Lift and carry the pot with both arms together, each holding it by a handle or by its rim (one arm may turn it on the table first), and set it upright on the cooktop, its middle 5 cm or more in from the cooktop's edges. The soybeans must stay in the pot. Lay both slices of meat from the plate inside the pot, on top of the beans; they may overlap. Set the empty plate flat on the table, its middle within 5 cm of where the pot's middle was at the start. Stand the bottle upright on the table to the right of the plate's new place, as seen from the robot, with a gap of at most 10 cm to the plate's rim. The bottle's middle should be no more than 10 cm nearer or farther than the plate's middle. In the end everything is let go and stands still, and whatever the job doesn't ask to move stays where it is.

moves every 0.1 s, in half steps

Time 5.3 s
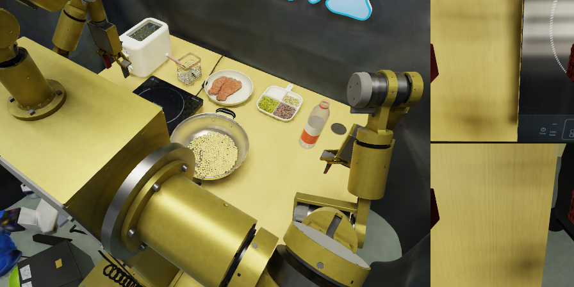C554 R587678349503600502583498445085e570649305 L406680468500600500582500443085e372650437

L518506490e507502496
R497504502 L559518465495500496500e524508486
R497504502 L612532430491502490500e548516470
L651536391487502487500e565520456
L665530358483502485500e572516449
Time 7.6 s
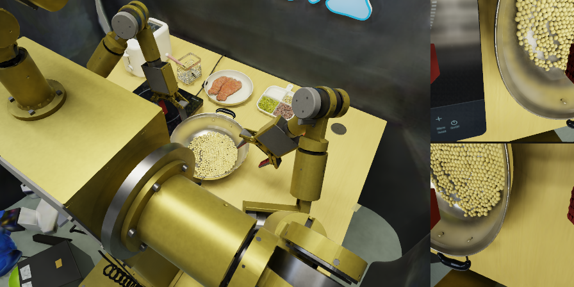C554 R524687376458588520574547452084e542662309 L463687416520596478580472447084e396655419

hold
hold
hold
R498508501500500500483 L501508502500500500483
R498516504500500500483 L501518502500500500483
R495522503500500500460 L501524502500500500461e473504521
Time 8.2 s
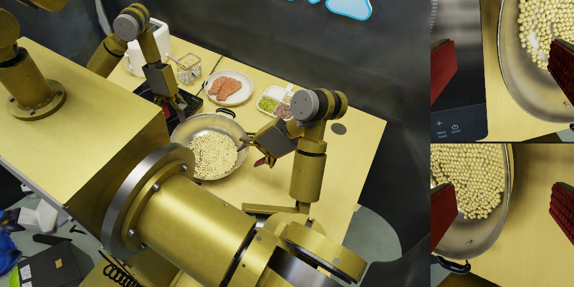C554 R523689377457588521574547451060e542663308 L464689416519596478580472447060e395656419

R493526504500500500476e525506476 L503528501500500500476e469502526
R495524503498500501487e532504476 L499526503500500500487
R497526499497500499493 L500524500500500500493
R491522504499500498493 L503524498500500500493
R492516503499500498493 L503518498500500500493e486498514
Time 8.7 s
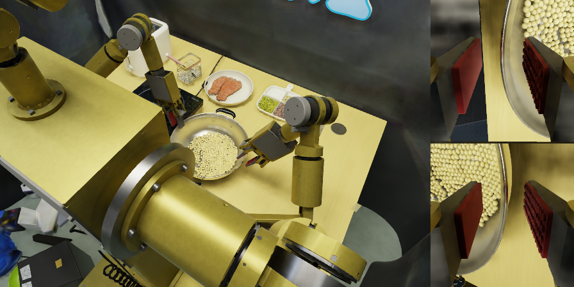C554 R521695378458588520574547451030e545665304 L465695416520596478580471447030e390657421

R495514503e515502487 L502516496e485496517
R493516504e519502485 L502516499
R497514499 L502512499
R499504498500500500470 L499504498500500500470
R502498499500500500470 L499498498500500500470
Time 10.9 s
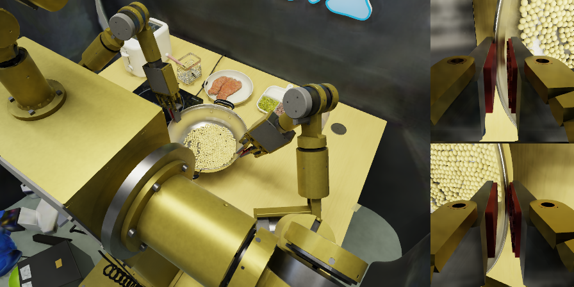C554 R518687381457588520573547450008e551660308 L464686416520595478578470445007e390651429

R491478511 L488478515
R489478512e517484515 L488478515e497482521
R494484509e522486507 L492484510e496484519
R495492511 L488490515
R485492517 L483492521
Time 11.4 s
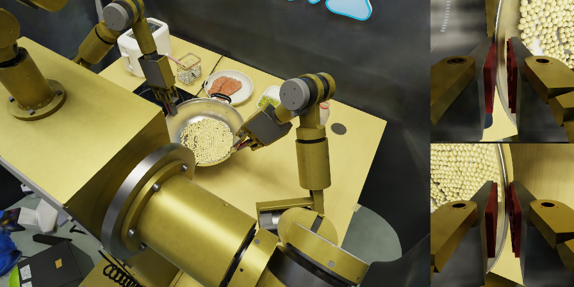C554 R515682384457588521573547450008e553657312 L461682420520595478578470445007e388648433

R483490518 L481492522
R483492518 L481492522
R484492516e517486510 L483494518
R484496516e520484508 L483496518
R488500518 L481498522
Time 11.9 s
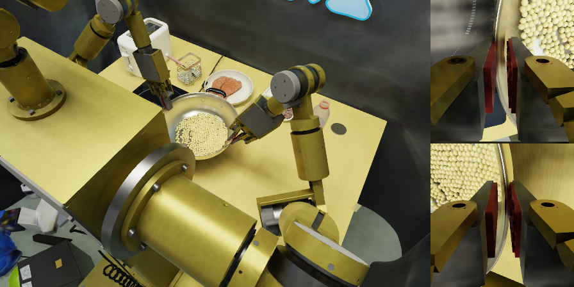C554 R511680389457588521572547450008e554653316 L457680425520595478578471445007e385648435

R485500520 L480500523
R482500519 L480502523
R482500517e511486509 L481502522
R483500518e518484509 L480500521
R485502517 L481500522
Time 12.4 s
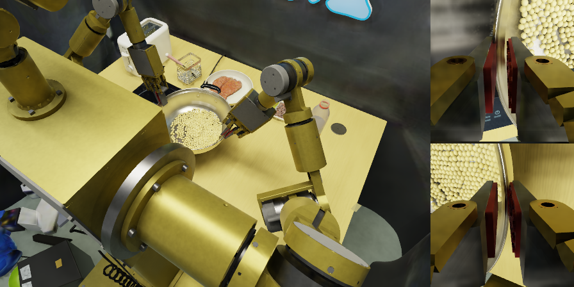C554 R506680394457588521572547450008e554651319 L452680430521595478578471445007e381647437

R483500518 L481500522
R482500519 L480500523
R485500517e512482511 L481500522
R485500517e518480509 L482500519
R485502517 L480500521
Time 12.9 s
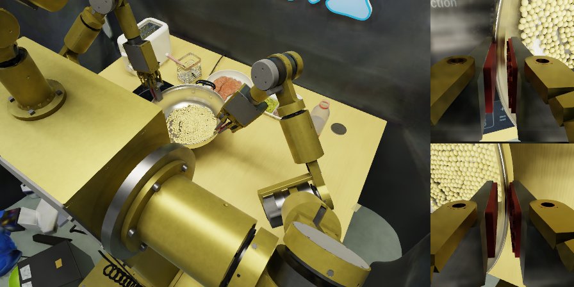C554 R501680400457588521572547450008e555647323 L447680435520595478578471445007e376647440

R483500518 L480502523
R482500519 L480502523
R483500518e511480512 L483500521
R483500518e518476512 L481500522
R488502518 L480502521
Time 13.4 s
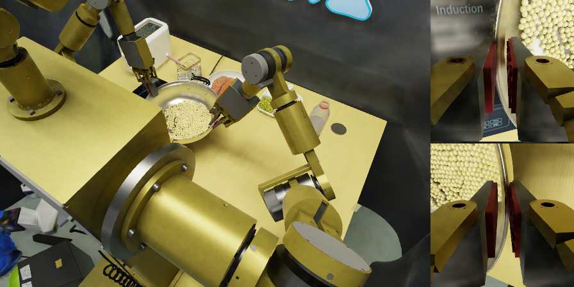C554 R496680405457588521572547450008e555642327 L442680441520595478578471445007e372646441

R483502518 L480502521
R482502519 L480502523
R483500518e507478514 L481502522
R483500518e512476514 L480500521
R486502519 L481500522
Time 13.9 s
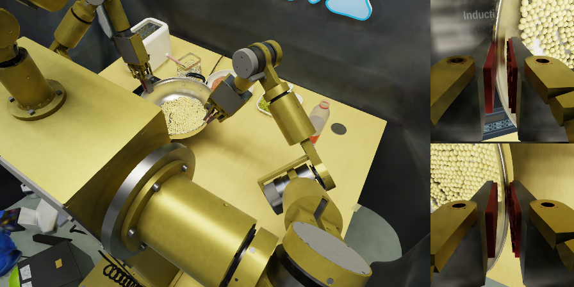C554 R492681410457588521573547450008e554638330 L438681446520595478578471445007e368646443

R483500518 L480502523
R482500519 L480502523
R483500518 L482502519e496500501
R483500518e502478513 L482502519e496500501
R481502518e503476515 L481502522
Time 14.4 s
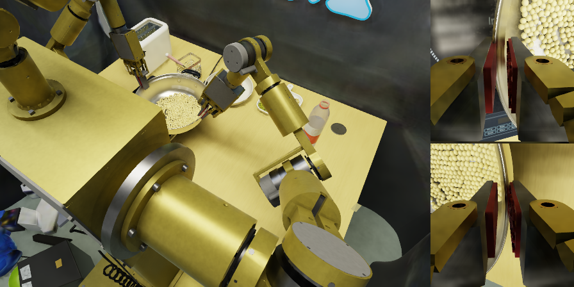C554 R487681416457588521573547450008e551634334 L433681452520595478578471445007e365645444

R485504517 L480502523
R483502518 L478502522
R487502516 L483502518
R486504514 L483504518
R483504518 L481504522
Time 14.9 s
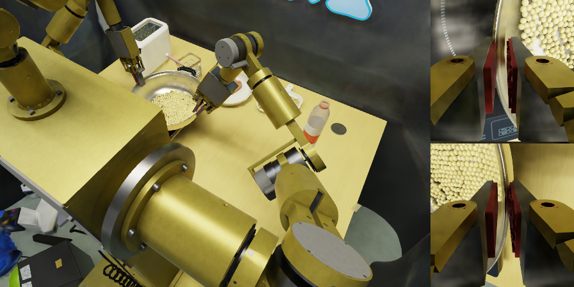C554 R482682421457588521572547450008e548631338 L428682457520595478578471445007e361644445

R482504519e490480514 L480506523
R486504514e496482512 L483504518
R487506513 L484506516
R485508517 L482508519
R486508514 L483508518
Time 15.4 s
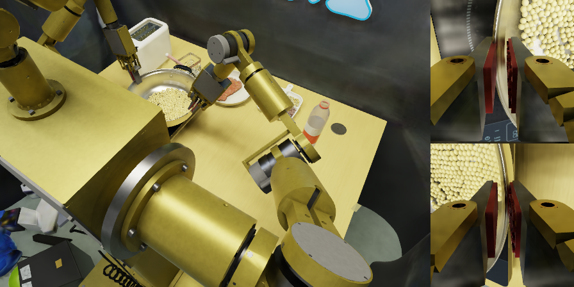C554 R478683426457588521573547450008e545627341 L424684462520595478578471445007e357643445

R491508508 L489510512
R497510502 L494512506
R500508500502498499526 L497508502499498503526
R500506500502498499526 L497504502499498503526
R502504499500500500522e506492501 L497502502500500500522
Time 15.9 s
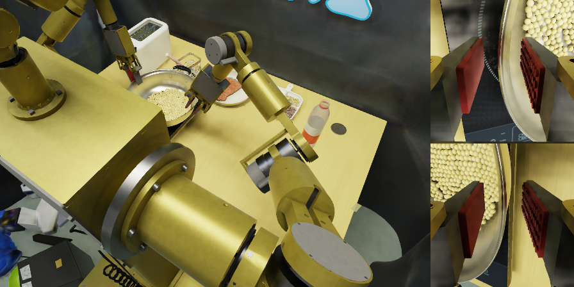C554 R477685426458588521574547451030e544627341 L423685463519596479579472446029e356643446

R499502498500500500505e507492503 L500500500500500500505
R505490497 L498492501
R507480496 L497482502
R508476497500500500525 L496478505500500500523
R507474496500500500525 L494476506500500500523
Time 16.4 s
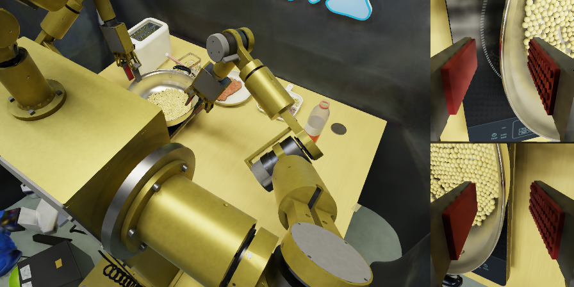C554 R479682425458588521574546451046e546625341 L422682464519596479579472446044e357642447

R508474494500500500518 L493474504500500500516
R508480497 L495478503
R508478497500500500522 L498480504502500499525
R508474494500500500522 L499476503502500499525
R508474494500500500517 L498474501500500500518
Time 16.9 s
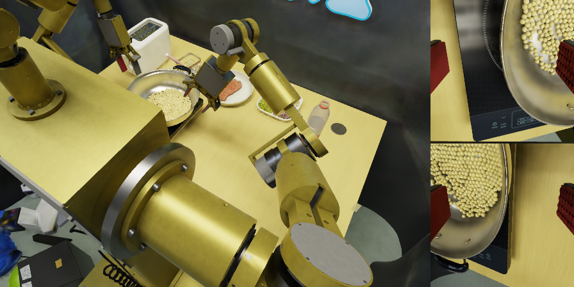C554 R481675424458589520574546451075e548623342 L420676465519596479579472446076e357639449

R508480497500500500505 L498478501
R504490499 L499490503
hold
hold
hold
R547514512500520507500e523530477
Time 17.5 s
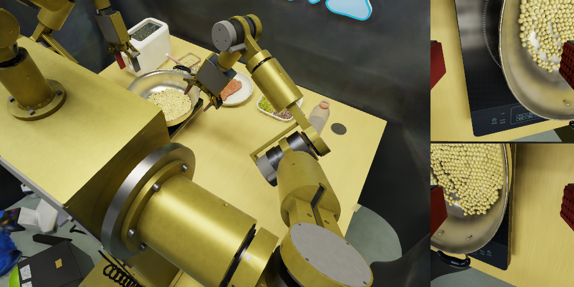C554 R483673424458588522572547449077e550624340 L420674465519596479579472446078e358637449

R663548528500562517500e568590423
R766578516499592520500e591622374
R737572490496576512500e568594387
R604534486498532504500e528538448
R517508496
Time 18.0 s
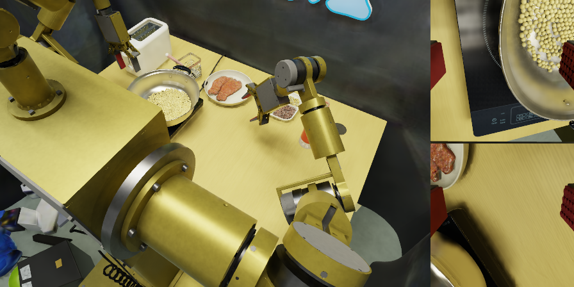C554 R528686426466584542531552421077e564642320 L420674465519596479579472446078e358637450

hold
hold
hold
L526504507502498499500e513498501
L596516527509498496500e551490504
L666526550523500494500e592478503
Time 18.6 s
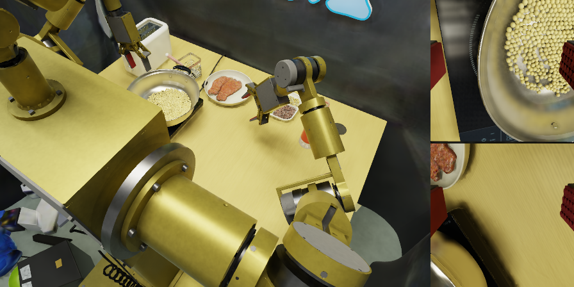C554 R527686426466584542531553421077e564642320 L435676470521597485580474446078e365635450

L702522564536504493500e617466498
L705506565546510493500e621456491
L677488555545514496500e605454487
L612482533532512498500e568466490
L540492509513504501500e525488495
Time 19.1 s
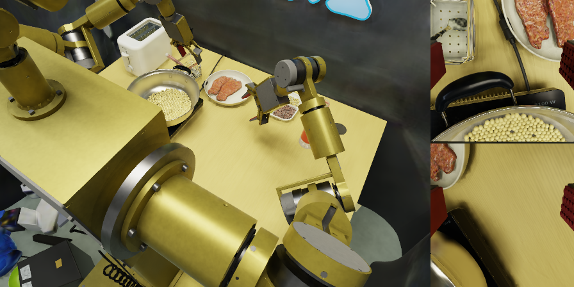C554 R527686426466584542531553421077e564642320 L477676483527595516574490433078e390627448

L507500500
hold
hold
hold
L507506503504500499500e501504497
L531524510512500499500e514512488
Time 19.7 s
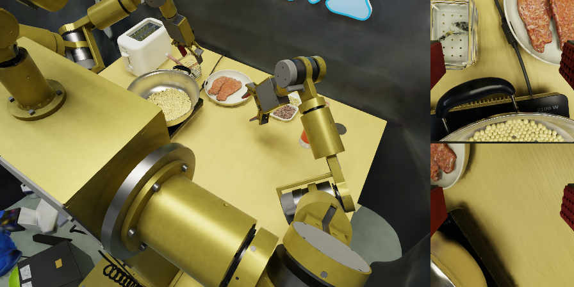C554 R527686426466584542531553421077e564642320 L478676484526595518574492433078e391626448

L562544516521500498500e529518475
L585552515529504497500e539524464
L601550507535510495500e544528458
L611538490539516493500e544526454
L605524477534520494500e539522457
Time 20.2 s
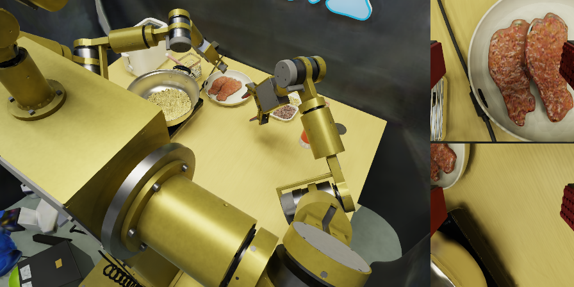C554 R527686426466584542531553421077e564642320 L502687487533584543570509429078e401632438

L590512473527518494500e531516464
L555506478517512496500e519510478
L519502489506506498500e504504492
hold
hold
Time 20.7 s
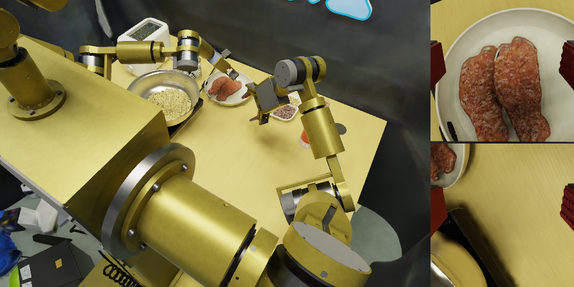C554 R527686426466584542531553421077e564642320 L515689483540577550563517424078e405635433

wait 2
L502512499500498500500
L503524501500496500500
L502518499
L500516500500498500500e510518476
L503524501500496500500e512520471
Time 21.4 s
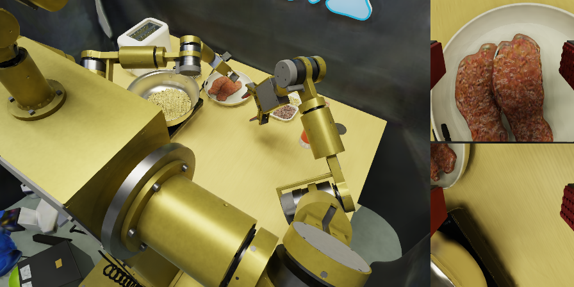C554 R527686426466584542531553421077e564642320 L515693484539576552565517426078e406637430

L503530498498494501500
L504528499
L503514501
L500516500500496500500
L503524501
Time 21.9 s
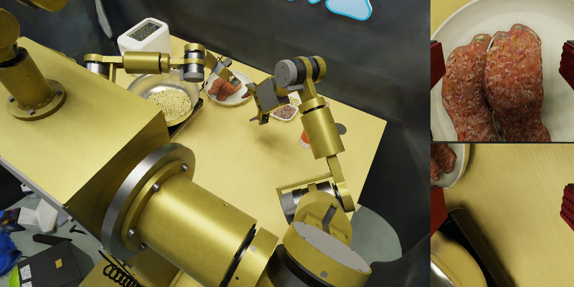C554 R527686426466584542531553421077e564642320 L516700484537577553568517428078e409638427

L503528501500496500500
L503528501e509508482
L502528499e508508483
L502528499500498500500
L501520502
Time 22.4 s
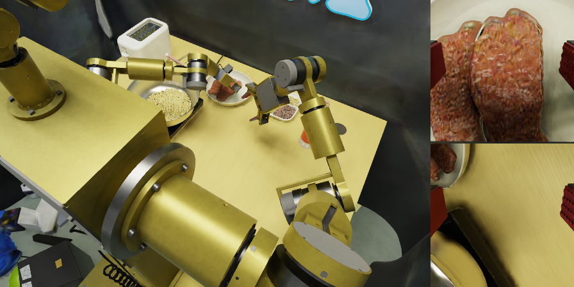C554 R527686426466584542531553421077e564642320 L517707484536576554570517430078e410639423

L500516500
L500520500
L500520500
L500518500
L500508500500498500494
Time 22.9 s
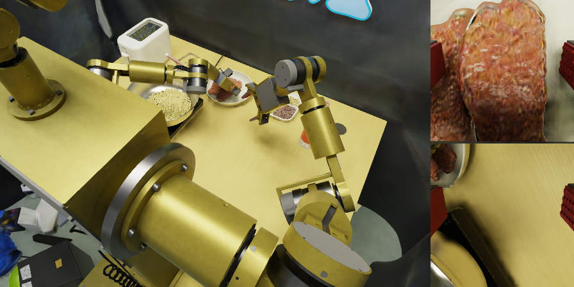C554 R527686426466584542531553421077e564642320 L517711484535576554570517430078e411640422

L499500498500498500494
L502498499500500500488
L500500500500500500488
L500498500500500500488
L500500500500500500488
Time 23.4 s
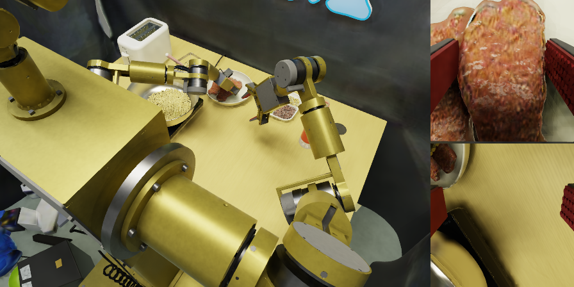C554 R527686426466584542531553421077e564642320 L517711484535576554570517431059e411640422

L500490500500500500488
L500480500500500500488
L503474501500502500488
L500474500500502500494
L500478500500500500494
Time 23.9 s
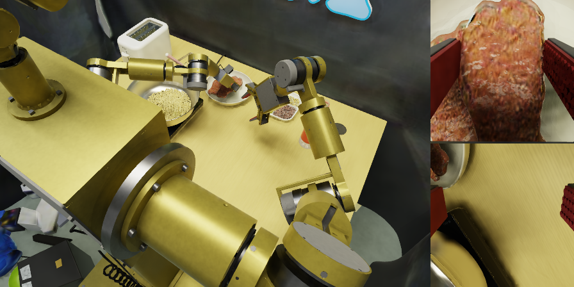C554 R527686426466584542531553421077e564642320 L517706484535577554570517430057e410639424

L500478500499506498494
L502472499497510499504
L498476501497510499500
L501472502498516497500
L499474503496522498500
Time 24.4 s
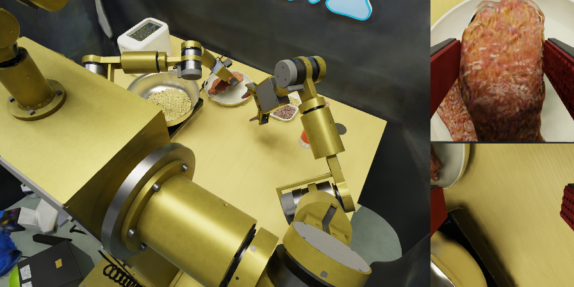C554 R527686426466584542531553421077e564642320 L517699483542577547560515421057e406639428

L499476503496520498500
L499474503496518498500
L500472500494520499500
L499474503497518499500
L499474503497520499500
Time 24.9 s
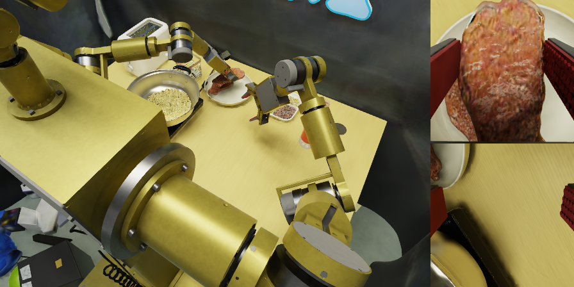C554 R527686426466584542531553421077e564642320 L517693483551579535544511411057e399637436

L500474500496522498500
L499474503496518498500
L499476503496518498500
L500472500496522498500
L498480501497514499500
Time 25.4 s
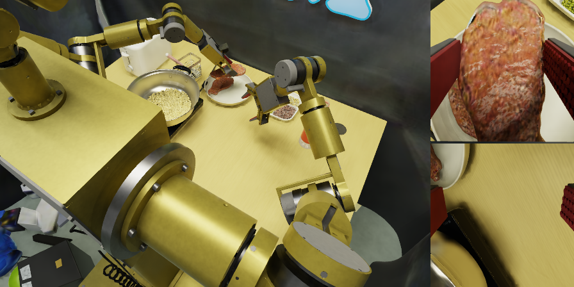C554 R527686426466584542531553421077e564642320 L518686483558579521526507404057e395633442

L499490503
hold
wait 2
L498498497500502500500e499502498
L493492486498506501500e499508496
L485484471497512502500e501516487
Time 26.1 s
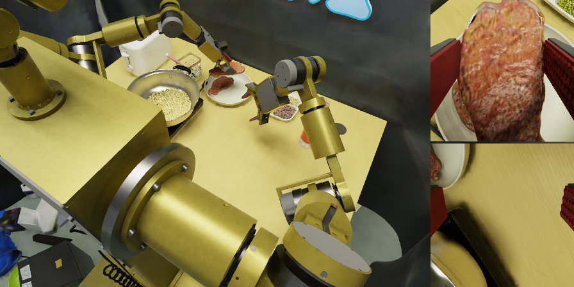C554 R527686426466584542531553421077e564642320 L516684481558579518521507403057e395633441

L478474460494516502500e501526480
L467468455494520502500e500532476
L453468452494524502500e500536471
L440466451494526499500e500540464
L427470455493528497500e499542460
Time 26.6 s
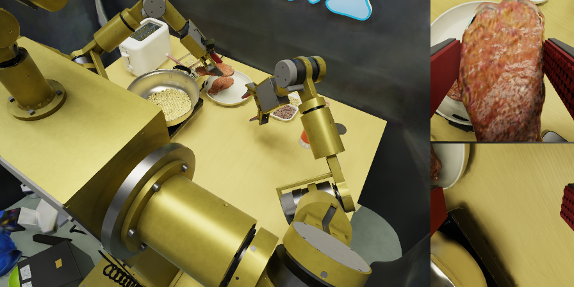C554 R527686426466584542531553421077e564642320 L502676469559581501498502400057e395642434

L413478460493526497500e500542457
L405482463497526495500e499540455
L399492462497524495500e499538455
L402500462497520495500e500532457
L409506465497518495500e499528460
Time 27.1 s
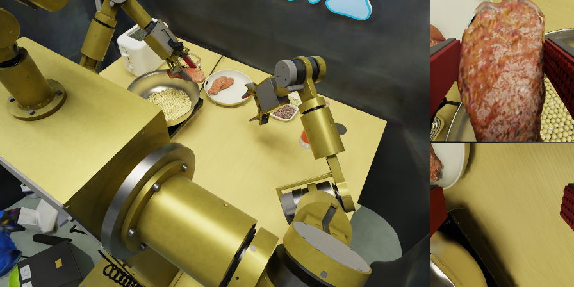C554 R527686426466584542531553421077e564642320 L476673458560579484474500403057e395652422

L421508469497516495500e499522467
L444508478499510496500e500516476
L468506485e499510484
L488502493e499502496
hold
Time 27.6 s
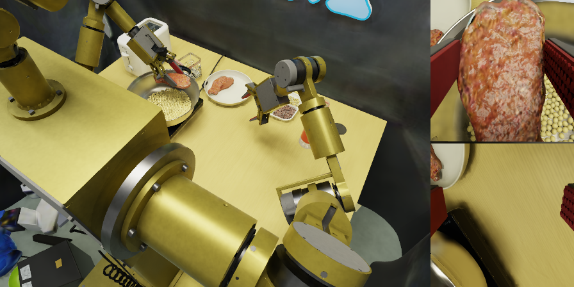C554 R527686426466584542531553421077e564642320 L465675454560577480468500405057e395655417

hold
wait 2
L494510499
L491518497
L488522493e463518506
L488524493e454520507
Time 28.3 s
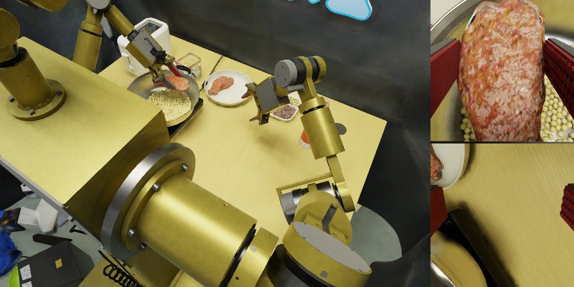C554 R527686426466584542531553421077e564642320 L463678453560577480468500405057e390658416

L486530493
L488524493
L488522493e469514501
L488524493e463514503
L487528495
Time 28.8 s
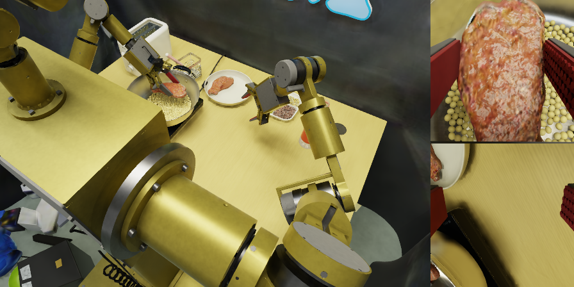C554 R527686426466584542531553421077e564642320 L460685451560577480468500405057e382663415

L488524496
L488524493
L491524494e473510496
L489526495e470510498
L489520495
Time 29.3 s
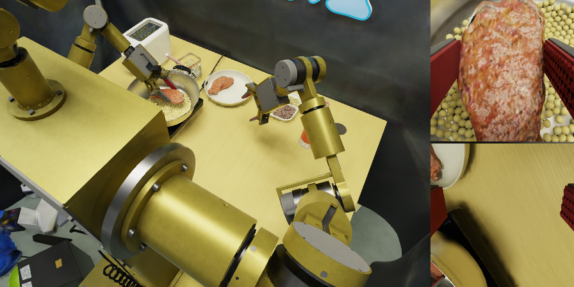C554 R527686426466584542531553421077e564642320 L458691450560577480468500405057e376666413

L496520498
L499526498
L498520497
L499516498
L500516500e486502504
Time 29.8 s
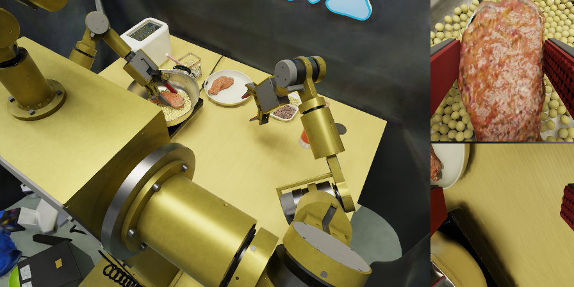C554 R527686426466584542531553421077e564642320 L458695449561577480468500405057e375667411

L500510500498502501517e486500507
L497506499498502501517
L498502501500500500514
hold
L500490500
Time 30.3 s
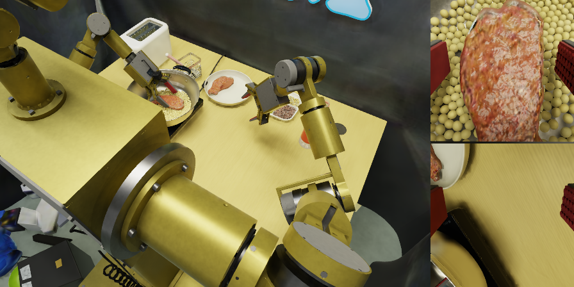C554 R527686426466584542531553421077e564642320 L457697449560577479468500405073e373667412

L500482500
L504476502
L505474504500498500500
L503474505
L509476506500496500500
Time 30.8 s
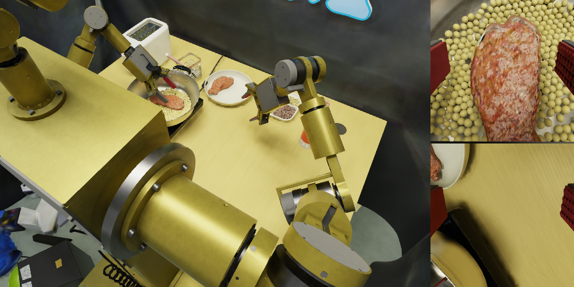C554 R527686426466584542531553421077e564642320 L458691450560577480469499405073e375666414

L511476509500492500500
L511476509500492500500
L509480506
L509480506501496502507e502492513
L511478509501492502507e503492515
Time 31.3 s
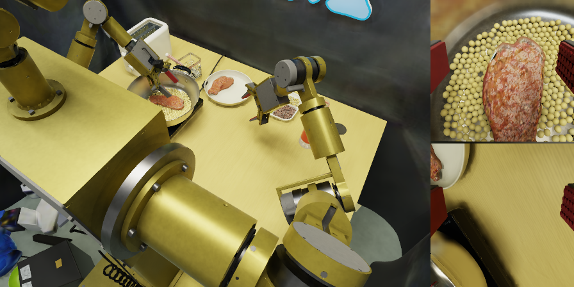C554 R527686426466584542531553421077e564642320 L460686452560578483474499403074e378664416

L512478511500492500506
L510482508
L510480508501494502500
L511476509501492502500
L513476508500494500500
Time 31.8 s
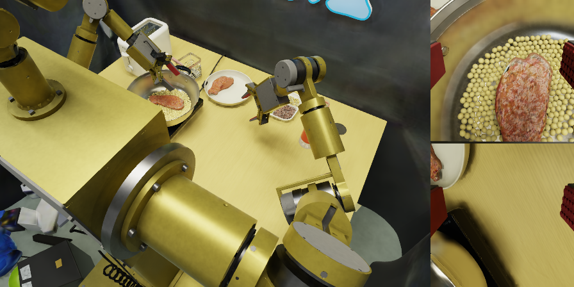C554 R527686426466584542531553421077e564642320 L464679455561578488482499402078e381661419

L508488504e498494511
Le491498508
hold
hold
hold
L508498502e501498504
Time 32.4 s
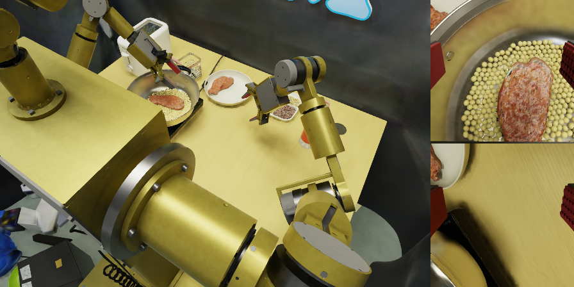C554 R527686426466584542531553421077e564642320 L465678455561578488482499402078e381660421

L529498504498496501500e503490515
L558498507496494501500e506482527
L580500511496492501500e508472538
L594506511495488503500e511464545
L598516513494486506500e514454553
